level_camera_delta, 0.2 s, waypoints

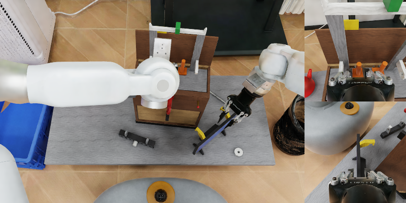R 249 913 342, -38 86 -33, -64 1 77, 27. L 34 737 477, 7 76 64, 99 0 -12, 27. Camera 1233, 0 90 43, 100 0 0

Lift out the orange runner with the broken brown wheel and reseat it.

R502496504500501500501 L500504502500501499501
